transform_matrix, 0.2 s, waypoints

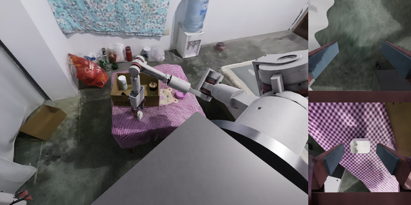R 521 -302 56, 1 1 -100, 34 -94 -1, 62. L 536 386 -43, 2 -2 -100, -1 -100 2, 78. Base. Head -42 51. Camera 99 -38 781, 45 -41 -79, -67 -74 0
right matrix: 0.940 0.340 0.010 0.521 0.340 -0.941 0.011 -0.302 0.013 -0.006 -1.000 0.056; gripper: 0.062
left matrix: 1.000 -0.009 0.018 0.536 -0.009 -1.000 -0.019 0.386 0.019 0.019 -1.000 -0.043; gripper: 0.078
base: 0.000 0.000 0.000
head: -0.732 0.893

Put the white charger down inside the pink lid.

right matrix: 0.941 0.340 0.010 0.521 0.340 -0.941 0.010 -0.303 0.013 -0.006 -1.000 0.048; gripper: 0.063
left matrix: 1.000 -0.007 0.019 0.536 -0.007 -1.000 -0.019 0.386 0.019 0.019 -1.000 -0.043
head: -0.730 0.891
